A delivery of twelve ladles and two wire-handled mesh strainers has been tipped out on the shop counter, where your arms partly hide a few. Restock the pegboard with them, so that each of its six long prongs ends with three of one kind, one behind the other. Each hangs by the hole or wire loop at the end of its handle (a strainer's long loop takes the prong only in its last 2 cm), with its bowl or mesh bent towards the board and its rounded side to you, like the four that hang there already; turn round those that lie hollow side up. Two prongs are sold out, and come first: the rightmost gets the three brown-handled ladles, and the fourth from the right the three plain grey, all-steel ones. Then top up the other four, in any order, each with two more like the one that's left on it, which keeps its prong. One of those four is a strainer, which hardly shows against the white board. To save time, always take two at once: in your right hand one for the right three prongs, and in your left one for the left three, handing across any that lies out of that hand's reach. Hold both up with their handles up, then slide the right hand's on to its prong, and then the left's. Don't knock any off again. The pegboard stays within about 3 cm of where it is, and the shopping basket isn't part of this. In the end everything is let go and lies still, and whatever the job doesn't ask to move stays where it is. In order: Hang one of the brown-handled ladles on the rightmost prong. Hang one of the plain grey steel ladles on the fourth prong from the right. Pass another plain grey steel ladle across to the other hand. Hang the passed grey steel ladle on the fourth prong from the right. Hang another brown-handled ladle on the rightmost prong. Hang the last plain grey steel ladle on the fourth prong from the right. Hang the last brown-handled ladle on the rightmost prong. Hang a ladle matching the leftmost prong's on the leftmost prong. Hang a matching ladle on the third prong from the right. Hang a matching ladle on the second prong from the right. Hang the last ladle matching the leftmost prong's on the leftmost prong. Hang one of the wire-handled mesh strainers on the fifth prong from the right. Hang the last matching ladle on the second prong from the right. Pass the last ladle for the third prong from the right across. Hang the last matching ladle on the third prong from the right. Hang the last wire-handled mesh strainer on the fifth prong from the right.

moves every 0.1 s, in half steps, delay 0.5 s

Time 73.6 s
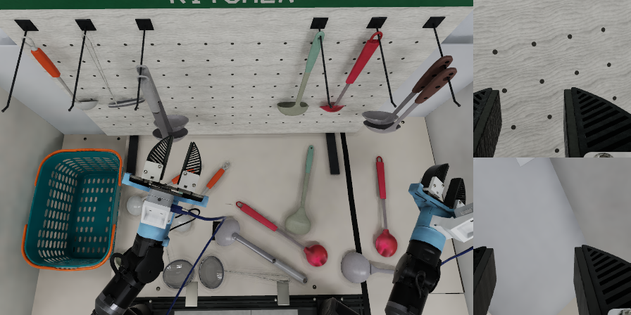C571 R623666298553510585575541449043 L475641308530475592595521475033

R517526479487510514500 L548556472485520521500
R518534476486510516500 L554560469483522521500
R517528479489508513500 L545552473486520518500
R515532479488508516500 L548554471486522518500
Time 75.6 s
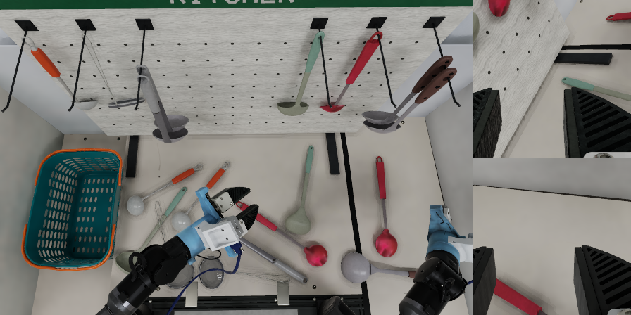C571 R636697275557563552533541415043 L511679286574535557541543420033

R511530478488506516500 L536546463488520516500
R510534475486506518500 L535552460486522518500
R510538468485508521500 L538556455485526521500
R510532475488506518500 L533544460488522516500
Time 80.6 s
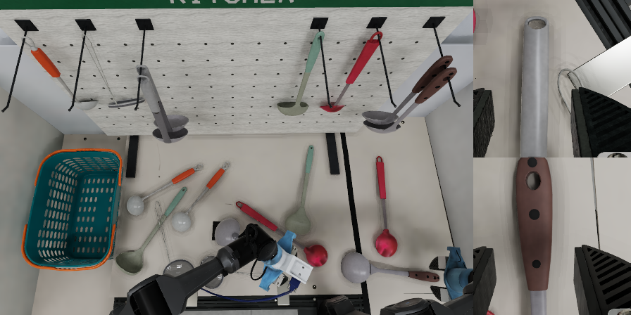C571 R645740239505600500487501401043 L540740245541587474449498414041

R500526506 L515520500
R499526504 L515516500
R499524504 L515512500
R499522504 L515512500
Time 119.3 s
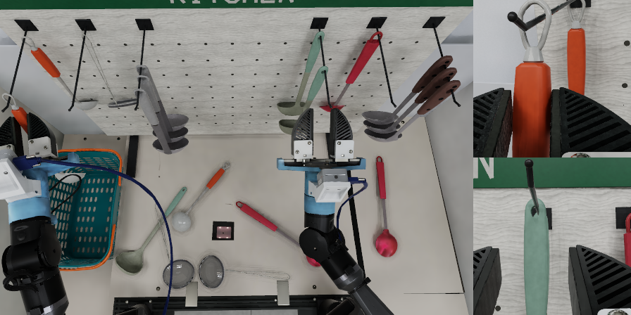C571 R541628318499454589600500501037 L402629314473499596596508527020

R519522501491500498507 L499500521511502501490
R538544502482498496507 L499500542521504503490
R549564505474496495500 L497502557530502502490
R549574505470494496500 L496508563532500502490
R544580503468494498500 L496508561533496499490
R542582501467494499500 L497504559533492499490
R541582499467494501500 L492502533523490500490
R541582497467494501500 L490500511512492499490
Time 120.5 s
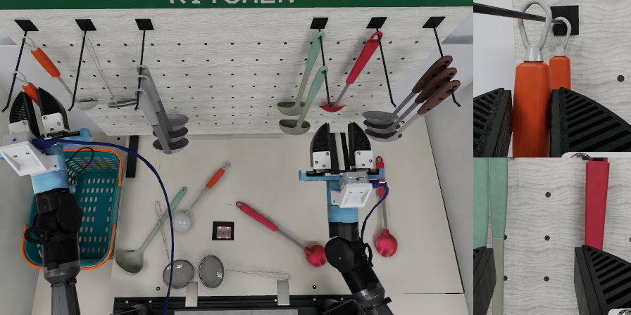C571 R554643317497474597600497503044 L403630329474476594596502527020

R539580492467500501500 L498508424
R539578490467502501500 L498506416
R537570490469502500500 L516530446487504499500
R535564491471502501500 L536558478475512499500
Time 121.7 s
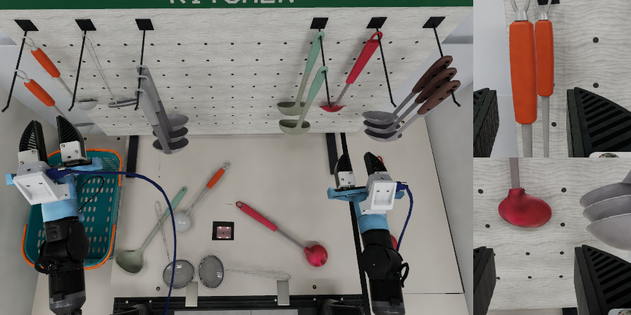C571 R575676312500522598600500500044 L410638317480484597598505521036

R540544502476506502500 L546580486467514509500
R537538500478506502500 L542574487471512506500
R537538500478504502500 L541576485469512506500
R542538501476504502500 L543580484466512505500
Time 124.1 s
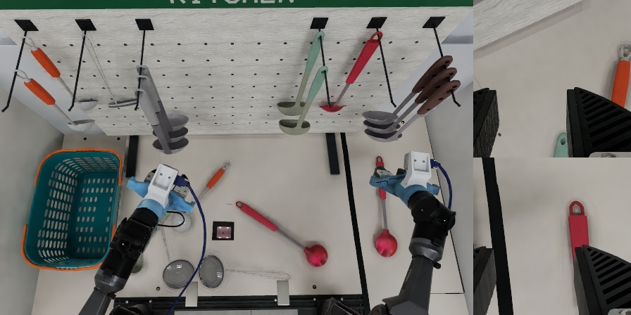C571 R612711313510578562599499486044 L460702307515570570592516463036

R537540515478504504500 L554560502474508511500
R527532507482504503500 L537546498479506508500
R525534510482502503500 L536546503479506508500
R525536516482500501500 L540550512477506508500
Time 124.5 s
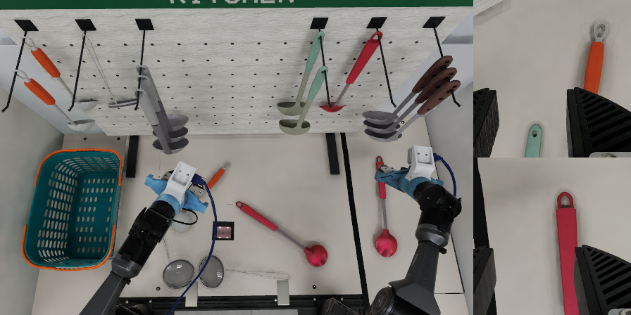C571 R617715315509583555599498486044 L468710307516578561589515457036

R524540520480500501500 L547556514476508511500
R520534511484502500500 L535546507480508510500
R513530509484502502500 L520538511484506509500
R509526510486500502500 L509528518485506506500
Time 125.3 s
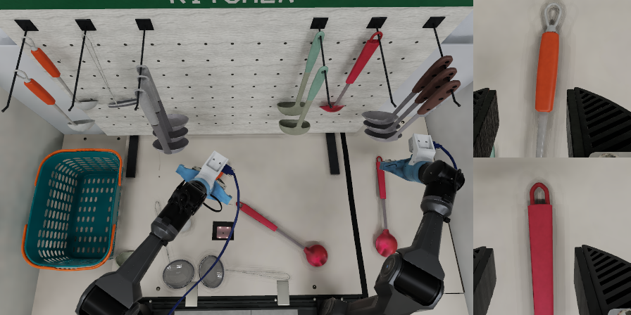C571 R625726321508591540599497487044 L483725312513590542584513447036

R505514503492502500500 L496516509491502505500
R504514501492502500500 L496514507491502505500
R504514501492502502500 L496514507491500505500
R504514501492502502500 L493512506492500502500
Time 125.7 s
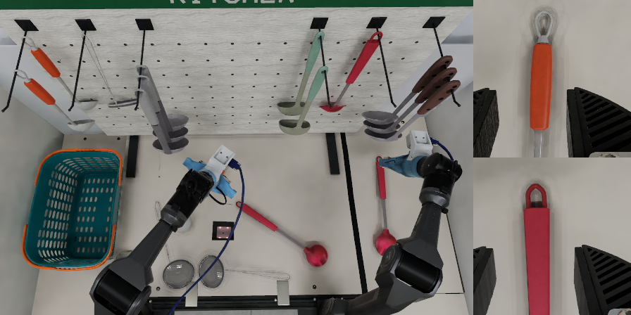C571 R626729324508593535599496488044 L486729316512592537581512443036

R504512499494502502500 L492510502492500502500
R501508498 L491508498494500502500
R501506496 L491504496
R501506496 L492504494
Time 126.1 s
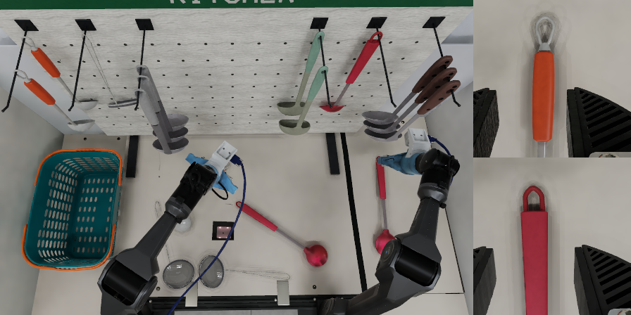C571 R626730325509594533599495488044 L487731318511593534580512442036

R501506496 L490504494
R503504495 L492504494
R501504496 L493504496
L495502497
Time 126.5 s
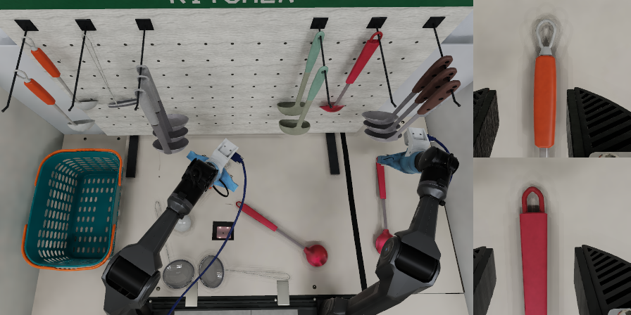C571 R626731326508595532599495488044 L487732319511594533580511441036

hold
hold
hold
hold
R499528498493500504500 L503528503493500506500
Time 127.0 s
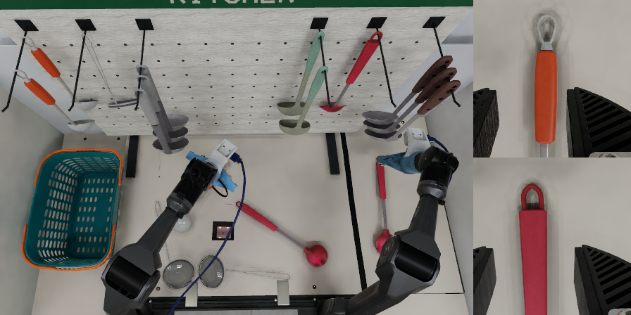C571 R627732325508595530599495487044 L486732319510594531580511441036

R499556496485498506500 L506556509488500509500
R498578492480498510500 L508576508483500513500
R495584489478498510500 L506584509481498515500
R497568495486498508500 L504568507487500512500
R499552502493498504500 L504550507495500505500
R500538506 L504536507
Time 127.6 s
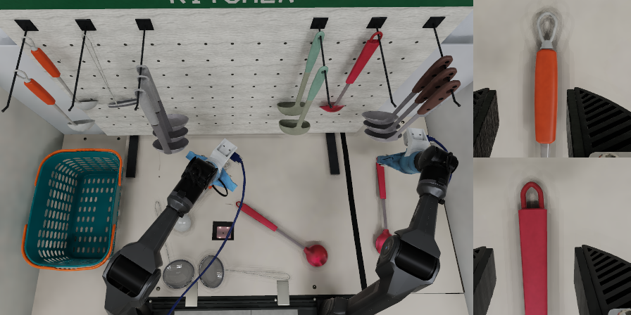C571 R627734325507596528599496487044 L486734319509595529580511441036

R501532510 L505530511
R501530512 L503532510
R500532508 L500534506
R499524504 L499526504
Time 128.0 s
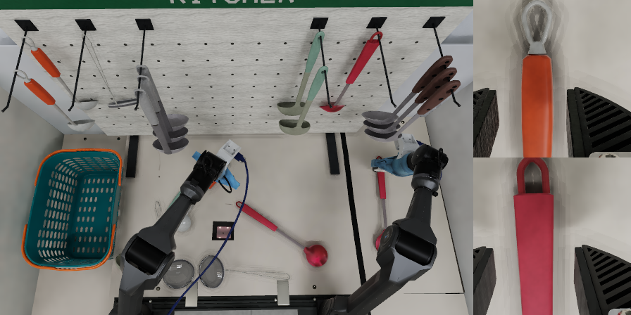C571 R626747323502598517599500488044 L487747320503598519580510440036

R499514502 L499516502
R499506502 L499508502
R499504502 L498506501
R499504502502498499460 L496504501501498502463
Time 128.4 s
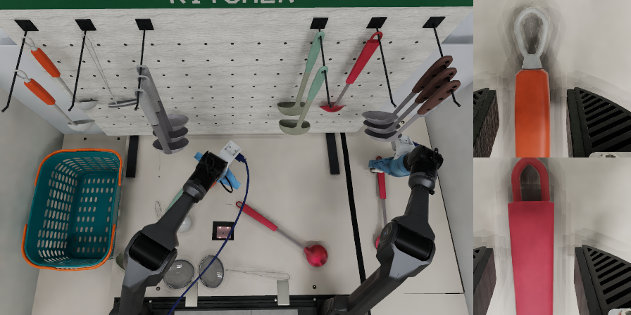C571 R626752324502599517599500488044 L488752322503598520579509440036

R499504502502498499460 L496506501501498502463
R499504502502498499471 L498504501501500502478
R501504502502500499477 L498504501501500502482
R500502500500500500477 L500504500501500502482
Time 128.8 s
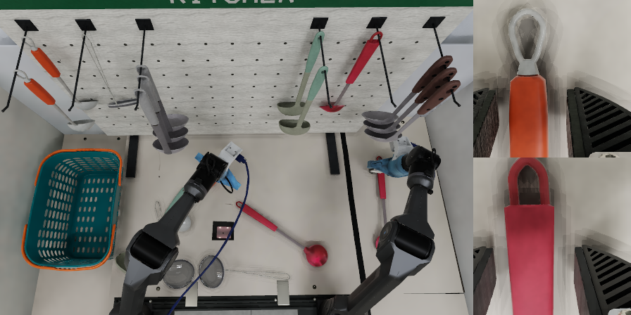C571 R626754324502599517599500488044 L488754322503598519579509440036

R500502500500500500477 L499504498500500500482
R500470500503500497490 L501472496
R500438500507500496490 L501440496502500499490
R499416498511500495490 L498416494504500499490
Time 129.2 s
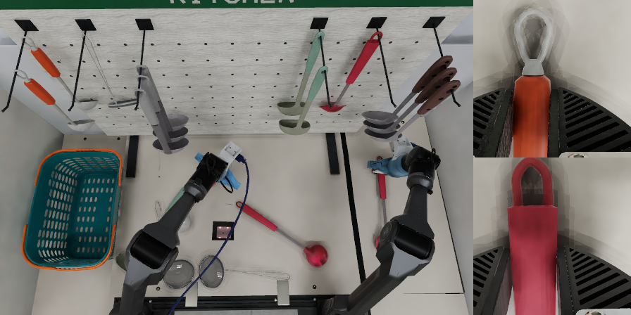C571 R626754325502598517599500488024 L487754322503598520580510440018

R498398499513500494490 L501396498507502496490
R497422497507500496490 L504414501509502495490
R497454495 L504444501505502497490
R499474496 L504470499
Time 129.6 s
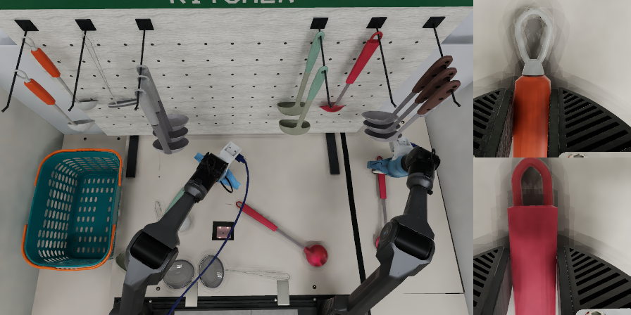C571 R626753325502598518599500488024 L487753322502598520580511441018

R499480496 L504478499
R499478496 L504480499
R499478498 L504480501
R499480498 L504484499
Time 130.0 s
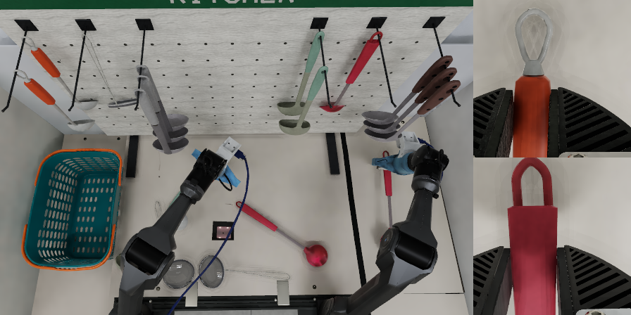C571 R626743325505597523599497489024 L487743322503597522580511442018

R500484500 L504488499
R500492500 L504492499
L502494499
L502496499
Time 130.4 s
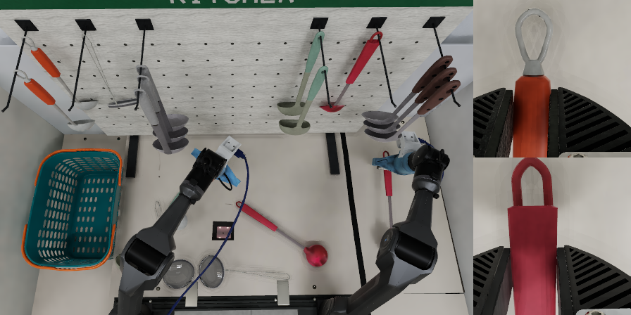C571 R626742325505597523599498489024 L487741322503597522580511442018

hold
hold
hold
hold
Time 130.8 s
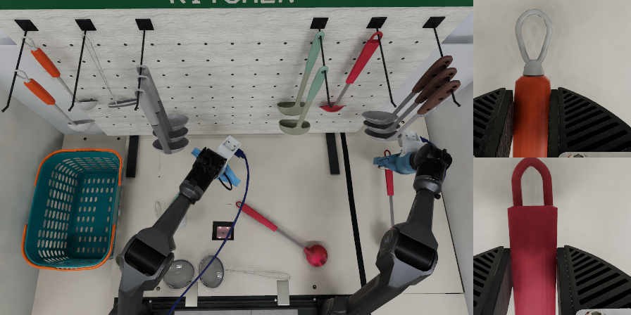C571 R626740325505597523599497489024 L487740322503597522580511441018

R497476490504502499490 L497488474501500498490
R497450480510504497490 L494476446
R495434472512504497490 L493468427501498496490
R494430471514504496490 L481466430502496493490
R496432470515506496490 L469466438504492493490
R492434471516506498490 L458466443506492490490
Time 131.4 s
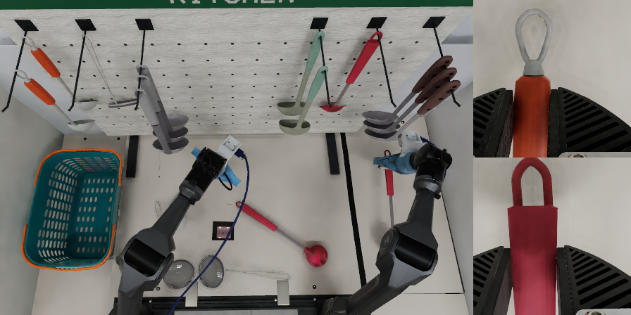C571 R626739325505597524599497489024 L487739322503597523580511441018

R488422470522508496490 L435456449511488489490
R484408471525508493490 L414448457515486486490
R478398471529508492490 L397440472521482484490
R474394472531508492490 L390436484523482484490
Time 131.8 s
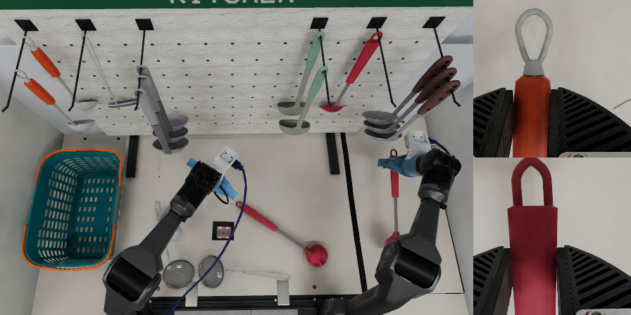C571 R625728321509595530599495487024 L485732310505597524580510440018

R468396473533508491490 L391432494526482483490
R462398475535506491490 L392430500529482484490
R455400479535504493490 L396426505533480485490
R452400482537502492490 L397422509535478484490
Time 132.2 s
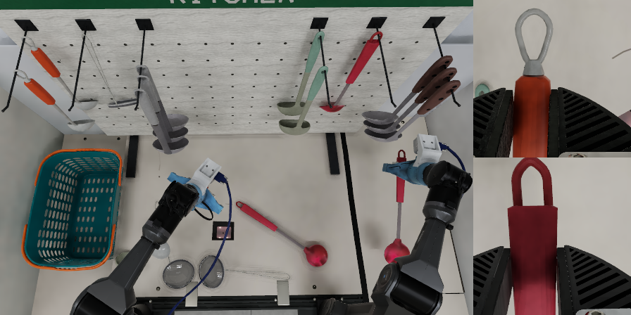C571 R622711314514590541598493483024 L472721300511594532584508447018

R444402484538500494490 L404416511538478486490
R440402485540498493490 L408412512540478487490
R437404488540496495490 L414408513541478489490
R435404491543494497490 L420406511541478489490
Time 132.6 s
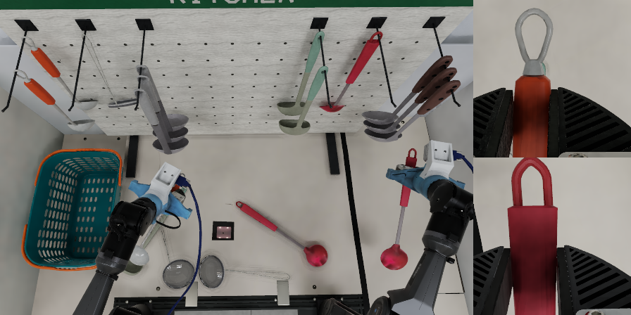C571 R617695309520582554597491478024 L456710299515588546590507456018

R434406493543492497490 L426402512541480489490
R432408493543490497490 L431398514542480489490
R433410497543488499490 L436388515544480488490
R434412499541486499490 L438382517547478489490
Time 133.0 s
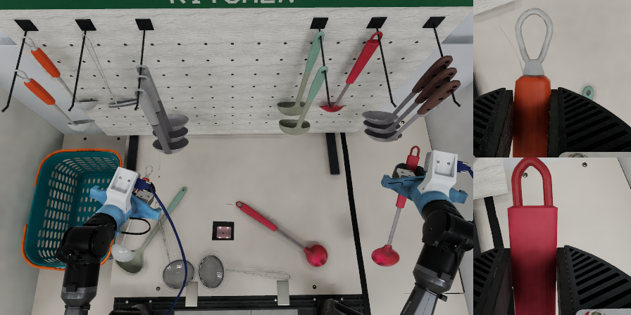C571 R607678305522569569597492477024 L440694299515574565595508469018

R435414505542484501490 L438376515547478489490
R434416508542482501490 L437374513547478489490
R436418509542482501490 L435372511547480489490
R435416511542482501490 L430370510545480490490
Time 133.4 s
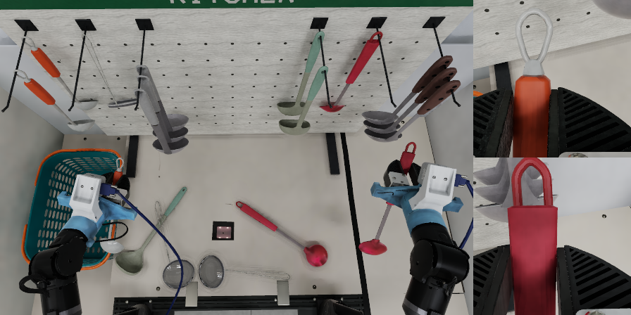C571 R594662302519551584598496481024 L428679300511558581598507481018

R438416515541482499490 L425370508544478492490
R438414517541482499490 L419376505542476493490
R458424520531486498490 L426396512532480496490
R475432521520492499490 L438414515522484496490
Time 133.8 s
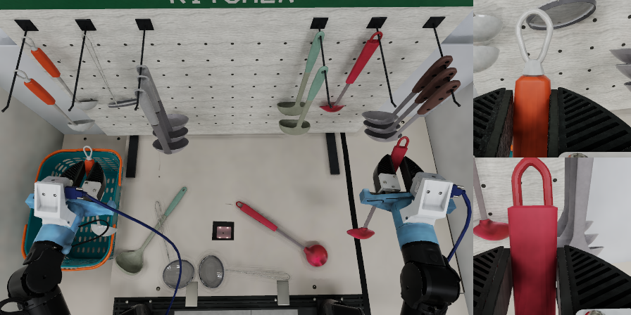C571 R582649301509532594600500490024 L419660302505536593600504493018

R490436525512496499490 L456430520512490497490
R493440529508498500490 L469442525507492496490
R496466524 L477468521503494495490
R497488519 L481494515498496494490
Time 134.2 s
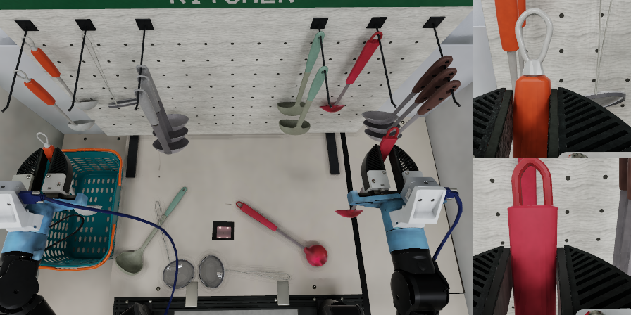C571 R571637303499512599600501501024 L410638302496513599600501504018

R498500515 L483506513498496494490
R498502515 L485510512498498494490
R498500515 L487508512
R499498513 L486508510
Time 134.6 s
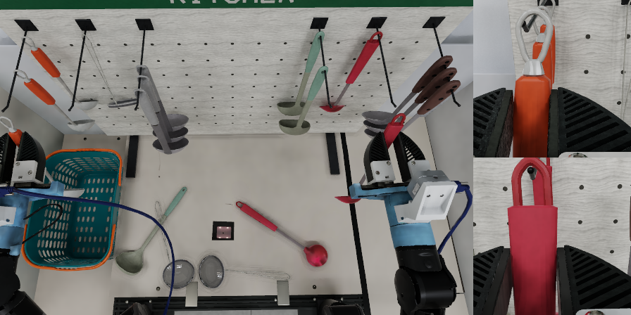C571 R569626305497505600600501503024 L405625304491504600600502509018

R499498511 L488506508
R500496506 L491502505
R501494502 L494498502
R500494500 L496496501
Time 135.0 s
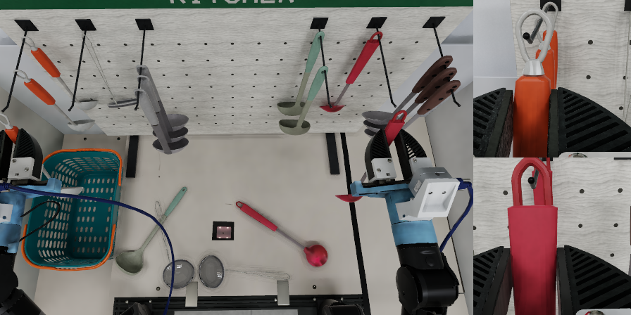C571 R569625305496505600600501503024 L404624305491504599600502509018

R500496500 L496496499
L498496499
hold
hold
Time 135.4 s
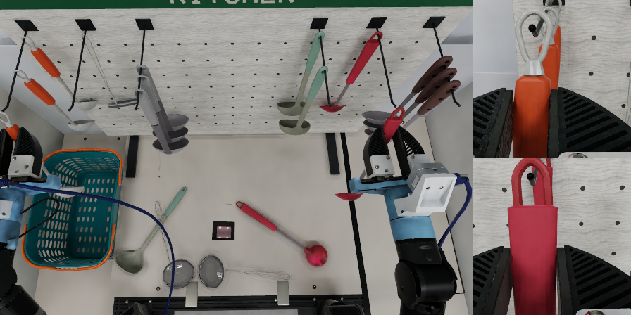C571 R569626307496506600600501504024 L403626306491506599600500509018

hold
R499500504
R498500509
R499500511
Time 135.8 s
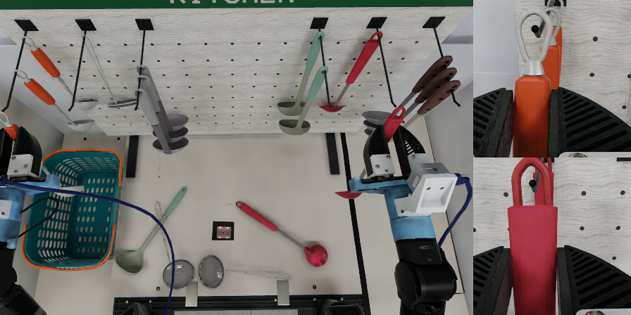C571 R569625307496505600600501504024 L403626306490505599600500510018

R501502512
R501502510498500499490
R501502512
R499504513
R502508514
R502508516496502501490
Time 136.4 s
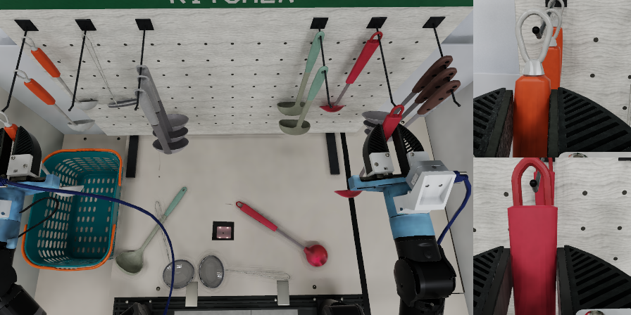C571 R569626308496505600600501504024 L403626306490505599600500510018

R503508518
R501506518496502501490
R503504518
R502502514
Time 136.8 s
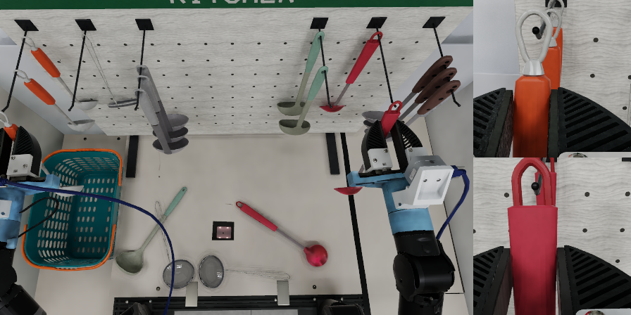C571 R568626310495506600600500505024 L403625306490505599600500510018

R501504512
R502502514
R502500516498500501490
R501498512
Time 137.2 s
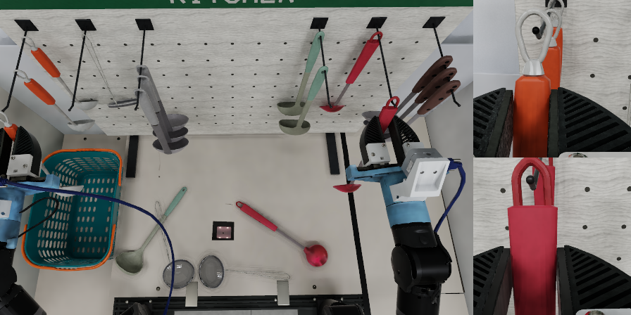C571 R569627313496507600600501504024 L403625306490505599600500510018

R502500506
hold
hold
hold
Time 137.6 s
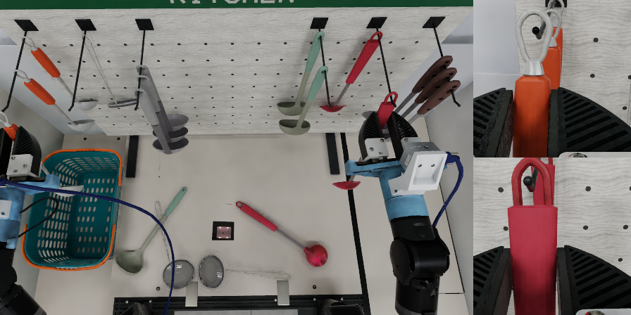C571 R568628315496508600600501504024 L403625306490505599600500510018

R503502518504502501490 L499500504
R502502537511502501490 L498500507
R499502552517500502490 L496502509
R500508560519500501490 L497506513498502499490
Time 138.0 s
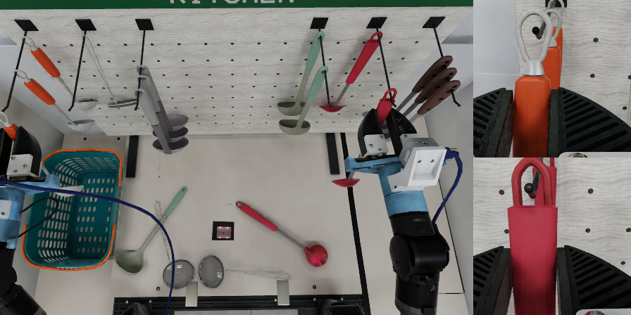C571 R568627316496508600600501504024 L403625306490505599600500510018

R500508560519500501490 L500508515
R501506558519500501490 L500510516
R502502537513500501490 L503512518496504499490
R500502516506500500490 L503512518496504499490
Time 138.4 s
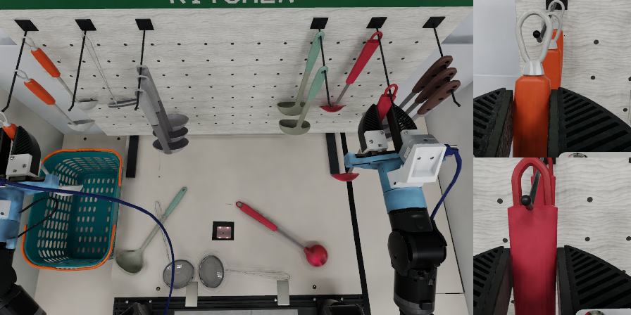C571 R568627319496504600600501504024 L403625306490504599599500510018

R501502504502500499518 L501514518496504499490
R502502499502500499518 L501516520496504499490
R503504479500500500514 L504514522496504499490
R502510462 L504510522496504499490
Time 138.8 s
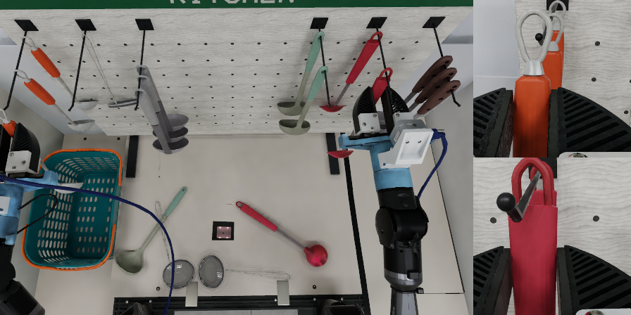C571 R568628330496494600600501504024 L402625308491505599600499509018

R500512452 L503508518
R501508465 L501508512
R500510471 L501508510
R499514473 L501506510498502501490
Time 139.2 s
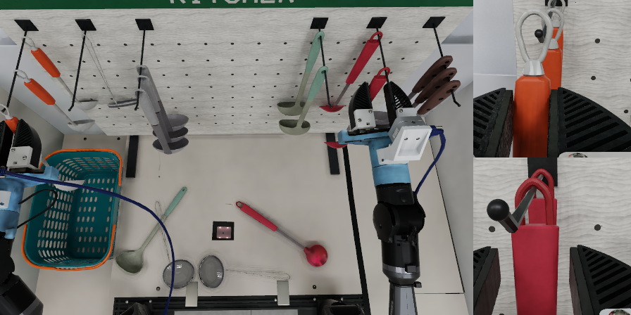C571 R568627331495491600600501505039 L402626310492506600600498508018

R499516473 L499506513
R500514475 L501506512
R498514478 L503506510
R499516480494500500500 L503504510498504501490
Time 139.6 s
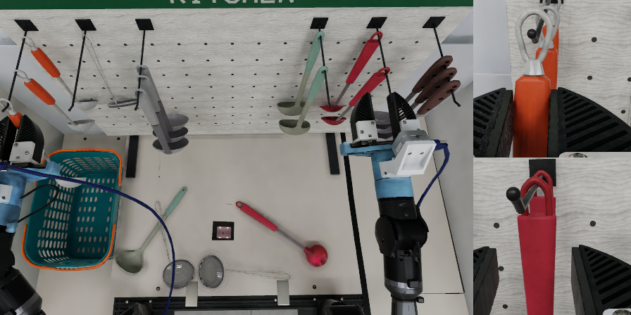C571 R568627325496490599600501505040 L402627312493507600600498507018

R499518482494500500500 L501504510
R498518484494500500500 L501506510
R497518490494500500500 L502508506
R498518494494500500500 L503508503
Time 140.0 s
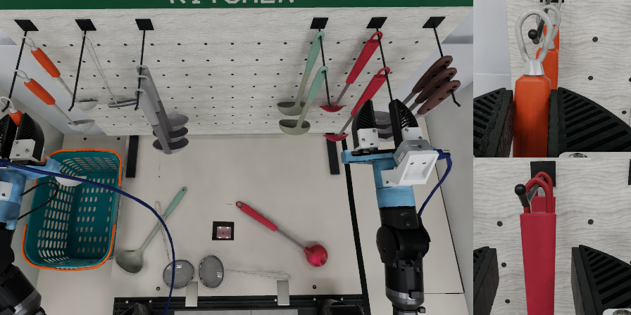C571 R569626321496489599600501505040 L402627314494507600600497506018

R497518497494500500500 L503508503
R497518497494500500500 L503508503
R495516497494500500500 L503506503
R495516497494498500500 L502506501
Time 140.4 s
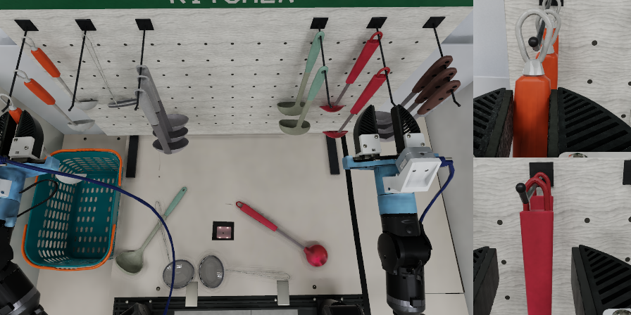C571 R569626318496489599600502504040 L402627315494507600600497506018

R498514499
R499508498
R500504500
hold
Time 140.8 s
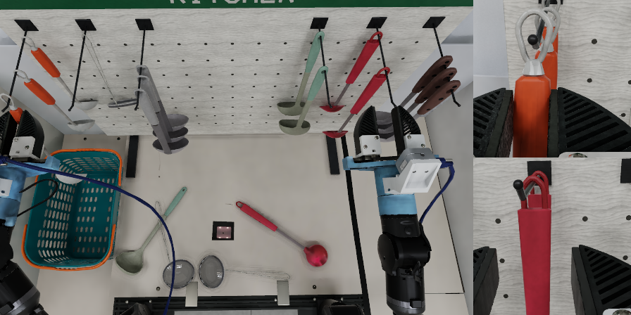C571 R569627318497489599600502503040 L402627315495507600600497505018

hold
hold
hold
hold
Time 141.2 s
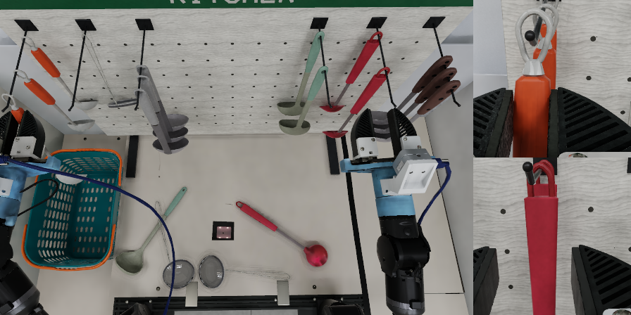C571 R568629317495492600600502505040 L402628315495508600600497505018

hold
R485522500490496494500 L499502513511496501490
R468544498483492490500 L500504523523492502490
R458560497476490488500 L498502530533490501490
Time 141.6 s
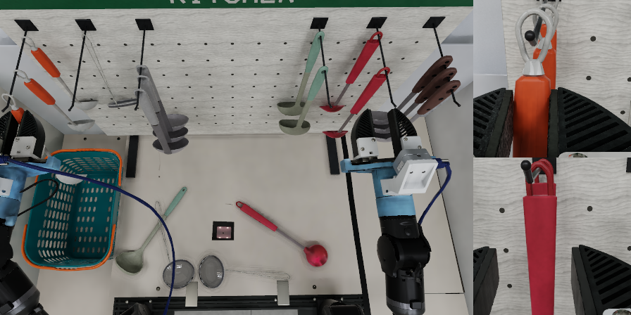C571 R568629317496492600600501505040 L402628315495508600600497505018

R451568497474488486500 L496496530538488502490
R453570496474488486500 L495496518527490501490
R455570495474486486500 L495494505515492500490
R457570493473486484500 L497492497506496500520
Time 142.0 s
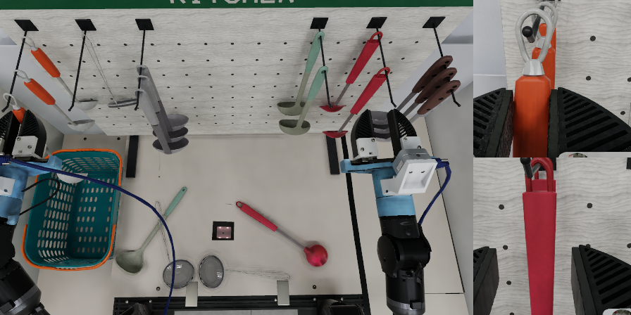C571 R568630317495495600600500505040 L403629316495506600600498505018

R456570491475486484500 L501494496502498501520
R454572492474486486500 L505498474501500502515
R455574494474486486500 L504502453
R457576493473486484500 L504504439
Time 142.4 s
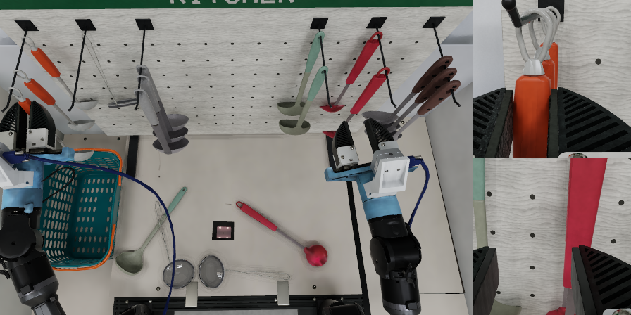C571 R560642316488512599599494513040 L402630322490488599599497510018

R457580495473486483500 L505506434
R460578496474486482500 L511538456487504497495
R464572497477488483500 L517568479476508494495
R471558500480490487500 L515580496473508491500
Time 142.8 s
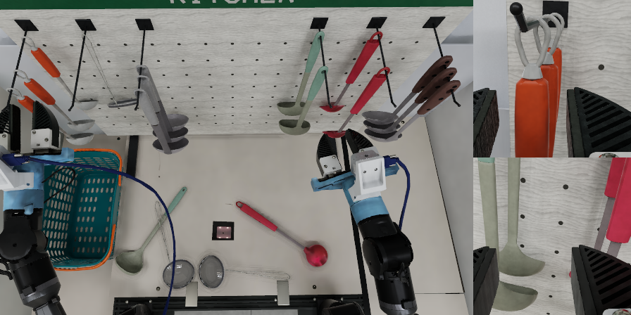C571 R553651314482524595597490521040 L402629320489487599599497510036

R472558497480490487500 L516592500466506490500
R470560496480488487500 L516596498464506489500
R472550497482490488500 L514584496468504490500
R470552496482490488500 L517586495468504490500
